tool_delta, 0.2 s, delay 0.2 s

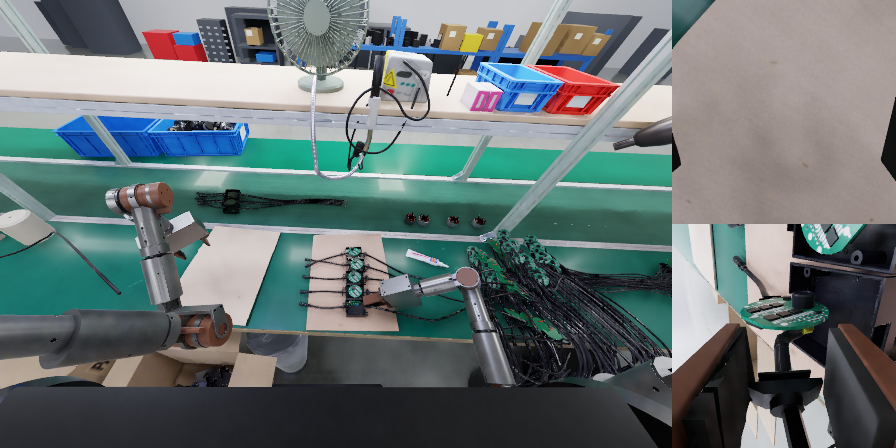R 128 656 273, -86 52 -3, 51 86 4, 24. L -448 595 420, 0 97 26, 79 -16 59, 72. Base. Head 0 49. Camera 720, 3 74 67, 100 -4 0

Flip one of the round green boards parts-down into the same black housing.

R498500501508497585494 L500500500500500500500 B500500500
